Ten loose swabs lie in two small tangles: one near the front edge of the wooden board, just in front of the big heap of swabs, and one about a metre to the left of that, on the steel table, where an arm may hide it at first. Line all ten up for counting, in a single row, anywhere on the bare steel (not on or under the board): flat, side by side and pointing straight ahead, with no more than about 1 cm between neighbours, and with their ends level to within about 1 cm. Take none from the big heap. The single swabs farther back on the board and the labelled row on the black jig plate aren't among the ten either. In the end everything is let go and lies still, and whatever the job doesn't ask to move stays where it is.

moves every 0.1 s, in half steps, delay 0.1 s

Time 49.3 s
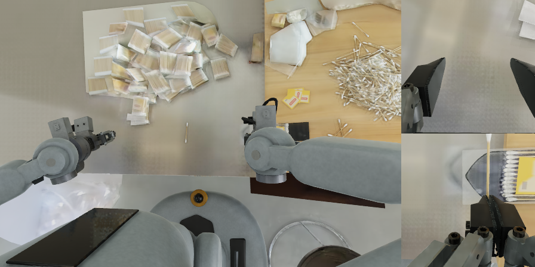C574 R515698293500596529600501499004e585573248 L385701300490591540597500526061e320608225

R434512503492500499500 L426502504500480502500
R437510508494502501500 L426502506502480502500
R434514503492502501500 L424502504502480502500
R436516501492502499500e439510569 L424504504500478500500
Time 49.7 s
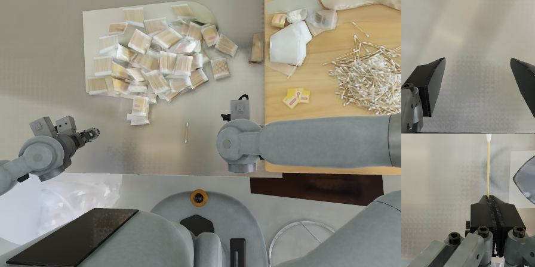C574 R501699295500597524600501498004e575575265 L371701301483591539592500539061e317600221

R434516503e433508570 L424504506500478502500
R438516504 L422504508502480502500
R440516506 L424506504502480502500
R436522501 L420508505500478502500
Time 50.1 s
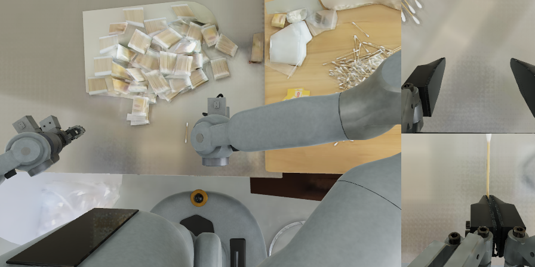C574 R488702296500597523600500497004e563577277 L356702302478590537585500552061e315593219

R435524499e428512550 L424510506500480502500
R435526499e424510549 L422508508502480502500
R440524504 L424510508502480502500
R465514507 L450508505500486502500e499502494
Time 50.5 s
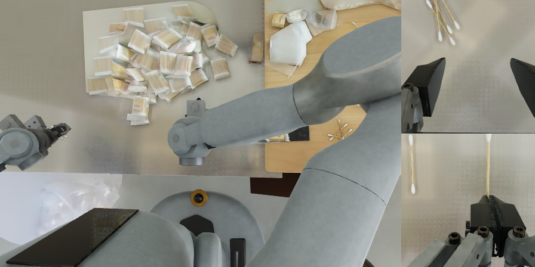C574 R475705297500598522600500497004e550580286 L342703303472590534577500564061e314590218

R469518496 L458510504500488502500
R469522494e458510518 L460512503500488500500
R463522493e454510520 L456512502500488500500
R479516497 L470508504500492502500
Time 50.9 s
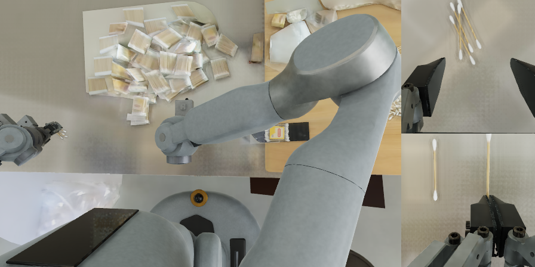C574 R468708298500597522600500497004e542583290 L333705305469590532571500570061e314590218

R484514498 L478512501
R483518492 L484518502
R481516492 L484518502
R485514492 L490518497
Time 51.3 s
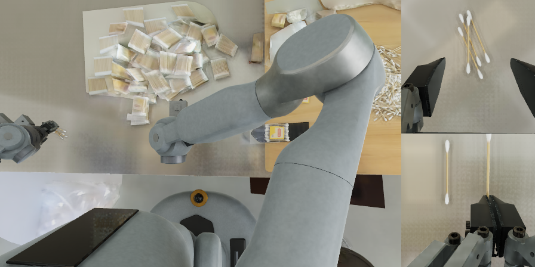C574 R464710299500597523600500498004e537584291 L329707306467589531569500572061e315591218

R487512492 L492514497
R489514491 L492514497
R489514491 L492514497
R487512492 L490514497
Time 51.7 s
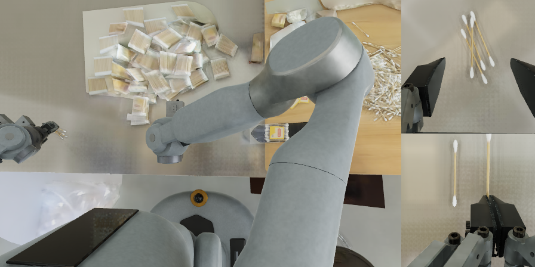C574 R462712299500597523600500498004e535586292 L327709306467589531569500572061e315592218

R491510491 L494510497500498500500
R497508490 L497506496
R501506490 L502504498
R501506490 L500504498
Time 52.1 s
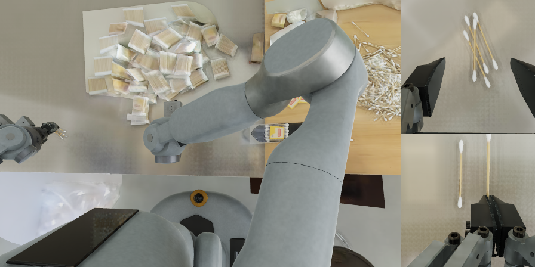C574 R460712300500597523600500497004e534587292 L326710306467589531569500572061e315592218

R501506490 L500504498
R501506490
R501504492
R499502496
